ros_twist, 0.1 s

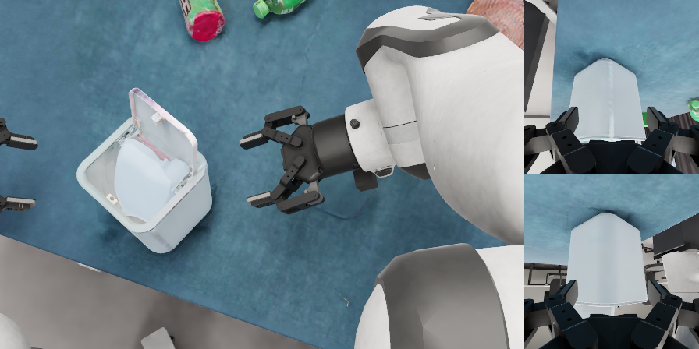R 386 45 141, -37 82 -44, -91 -41 1, 78. L 291 339 147, 31 -71 -63, 92 38 3, 78. Camera 125 -51 860, 34 10 -93, 29 -96 0

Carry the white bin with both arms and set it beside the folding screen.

right_twist: {linear: {x: -0.002, y: 0.004, z: 0.000}, angular: {x: 0.00, y: -0.03, z: 0.02}}
right_gripper: {position: 0.079}
left_twist: {linear: {x: 0.000, y: 0.000, z: 0.000}, angular: {x: 0.00, y: 0.00, z: 0.00}}
left_gripper: {position: 0.079}
